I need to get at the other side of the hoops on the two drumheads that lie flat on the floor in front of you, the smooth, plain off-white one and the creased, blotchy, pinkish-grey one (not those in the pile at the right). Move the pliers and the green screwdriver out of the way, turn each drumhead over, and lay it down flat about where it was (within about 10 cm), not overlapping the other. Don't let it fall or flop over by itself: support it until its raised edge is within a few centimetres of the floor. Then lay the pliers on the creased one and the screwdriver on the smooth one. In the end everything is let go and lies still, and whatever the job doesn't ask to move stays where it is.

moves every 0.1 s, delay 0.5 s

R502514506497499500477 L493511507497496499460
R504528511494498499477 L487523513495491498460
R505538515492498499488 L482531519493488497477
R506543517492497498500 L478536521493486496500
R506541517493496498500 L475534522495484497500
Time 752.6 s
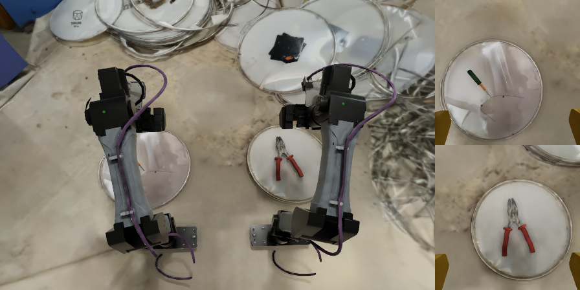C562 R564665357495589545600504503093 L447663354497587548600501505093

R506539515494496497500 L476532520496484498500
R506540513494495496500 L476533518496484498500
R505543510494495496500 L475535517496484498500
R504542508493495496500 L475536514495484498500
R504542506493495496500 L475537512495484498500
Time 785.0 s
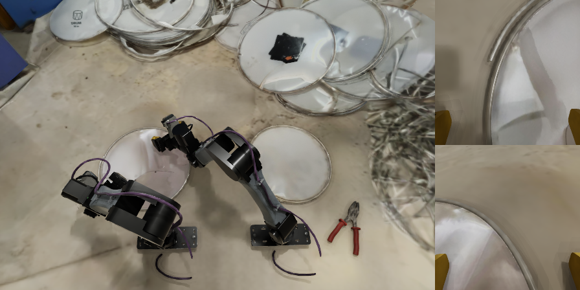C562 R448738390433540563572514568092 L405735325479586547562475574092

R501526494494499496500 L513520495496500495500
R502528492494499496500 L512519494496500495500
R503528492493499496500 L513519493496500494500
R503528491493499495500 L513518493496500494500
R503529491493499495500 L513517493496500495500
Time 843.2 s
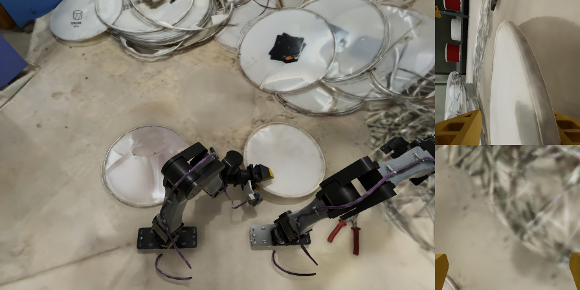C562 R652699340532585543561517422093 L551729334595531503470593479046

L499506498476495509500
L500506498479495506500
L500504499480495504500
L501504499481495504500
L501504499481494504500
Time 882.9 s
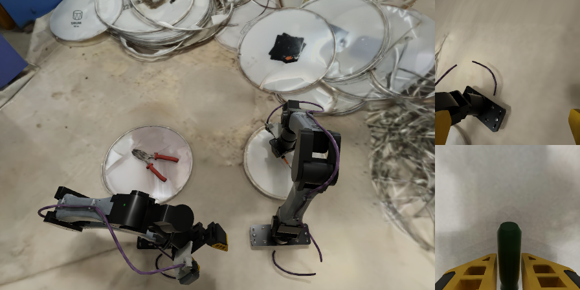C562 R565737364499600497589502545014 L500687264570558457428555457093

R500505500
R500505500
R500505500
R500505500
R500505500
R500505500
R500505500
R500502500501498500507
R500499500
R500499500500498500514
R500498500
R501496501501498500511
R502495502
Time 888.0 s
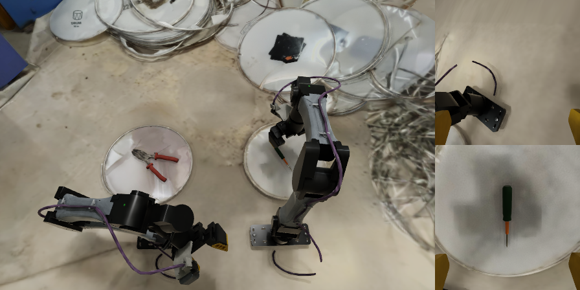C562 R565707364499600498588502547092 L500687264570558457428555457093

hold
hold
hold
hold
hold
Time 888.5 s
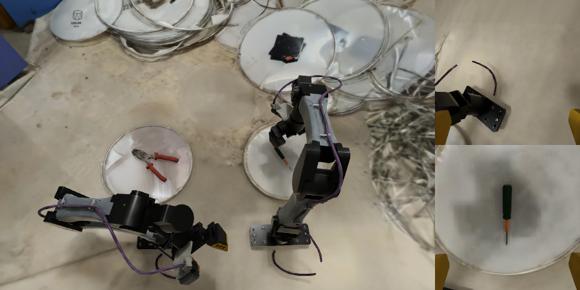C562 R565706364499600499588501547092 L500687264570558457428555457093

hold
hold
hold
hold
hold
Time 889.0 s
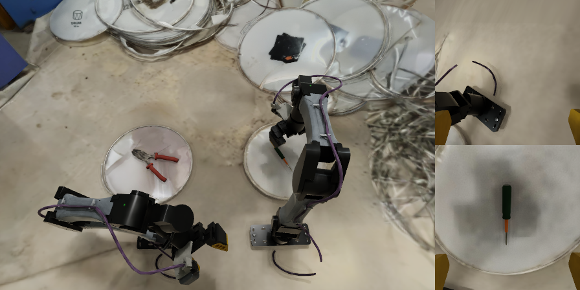C562 R565706364499600499588501547092 L500687264570558457428555457093

hold
hold
hold
hold
hold
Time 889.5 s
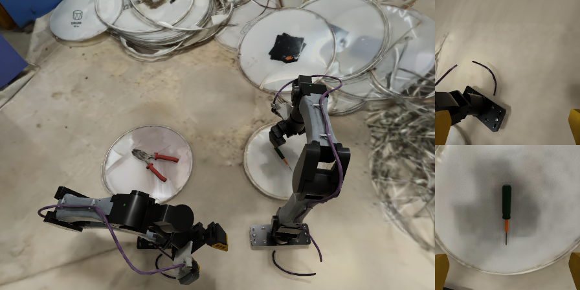C562 R565706364499600499588501547092 L500687264570558457428555457093

done
